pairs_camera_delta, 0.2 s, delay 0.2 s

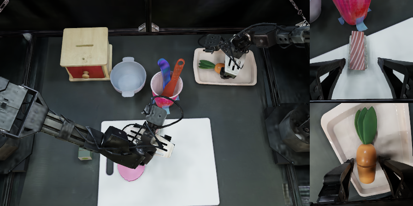R 249 -117 1032, -17 34 92, 31 -87 38, 51. L -1 97 919, 24 -20 95, 92 35 -16, 60. Camera 909, 1 -41 -91

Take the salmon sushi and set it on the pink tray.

R: position x=+4 y=-7 z=-25 rotation rx=-0.9 ry=+0.6 rz=+0.3 grip=+1 | L: position x=-5 y=-1 z=+7 rotation rx=+0.4 ry=-1.3 rz=-0.1 grip=-42
